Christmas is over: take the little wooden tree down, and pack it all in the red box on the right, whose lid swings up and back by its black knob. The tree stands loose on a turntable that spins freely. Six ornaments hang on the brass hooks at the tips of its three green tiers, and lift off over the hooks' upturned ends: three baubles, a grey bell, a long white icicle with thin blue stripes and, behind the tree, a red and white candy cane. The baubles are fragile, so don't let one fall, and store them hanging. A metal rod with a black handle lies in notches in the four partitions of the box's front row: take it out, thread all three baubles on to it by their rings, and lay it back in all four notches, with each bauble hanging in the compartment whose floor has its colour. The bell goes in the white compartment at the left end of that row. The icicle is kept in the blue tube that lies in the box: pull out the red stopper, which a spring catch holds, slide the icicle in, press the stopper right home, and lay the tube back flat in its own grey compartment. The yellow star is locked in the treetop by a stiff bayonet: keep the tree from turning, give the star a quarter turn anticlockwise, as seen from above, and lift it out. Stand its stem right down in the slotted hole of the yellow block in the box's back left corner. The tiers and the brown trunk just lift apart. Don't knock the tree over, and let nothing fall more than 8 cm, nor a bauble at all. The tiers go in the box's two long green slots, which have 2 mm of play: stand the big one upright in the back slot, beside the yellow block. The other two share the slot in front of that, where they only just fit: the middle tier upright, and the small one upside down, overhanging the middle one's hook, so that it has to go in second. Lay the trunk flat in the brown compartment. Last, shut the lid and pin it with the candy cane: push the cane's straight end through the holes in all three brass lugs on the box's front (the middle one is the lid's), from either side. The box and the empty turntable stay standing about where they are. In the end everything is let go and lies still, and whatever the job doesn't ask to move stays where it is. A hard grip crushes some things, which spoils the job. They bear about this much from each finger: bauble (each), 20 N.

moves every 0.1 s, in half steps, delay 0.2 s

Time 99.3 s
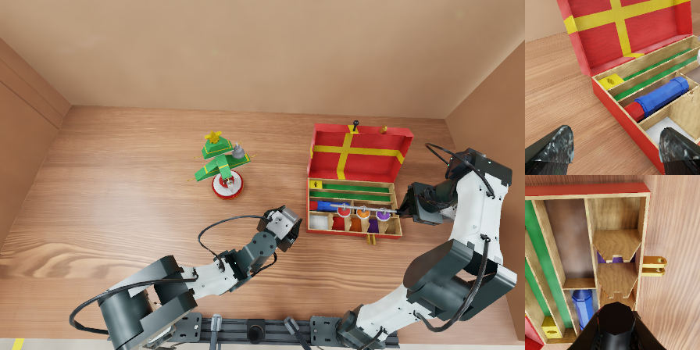C563 R595679310477597501488499401017 L517682314565530570573502431048

R499552490498494502500 L524490467498566504500
R499548490 L526480469500564502500
R499542490 L527472473502558500500
R499536490 L523474475502552498500
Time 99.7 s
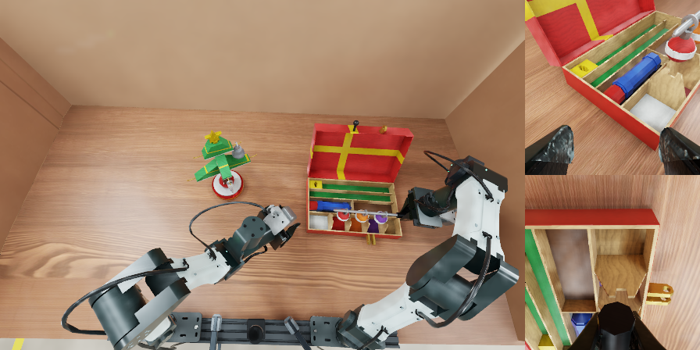C563 R596687311478598503490501401017 L518685312579537548552501414048

R501524490 L517478479504538496500
R501520490 L513482481504532498500
R502520492 L509492485502528500500
R502524492 L505494490500528500500
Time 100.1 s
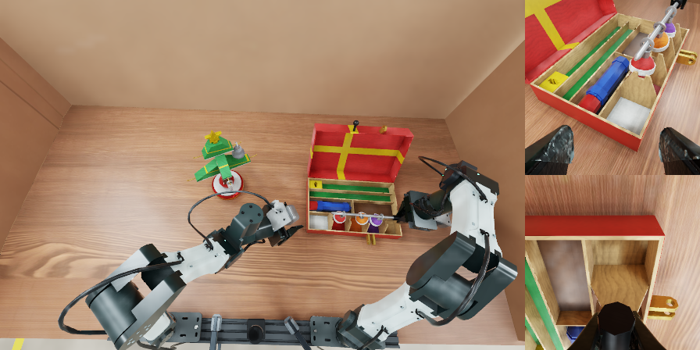C563 R596691311478598503490501400017 L521682310587537533535500406048

R501526490 L506496492500528500500
R501526490 L503500490500528502500
R501520490 L503498490500524500500
R502514492 L504496492502518498500
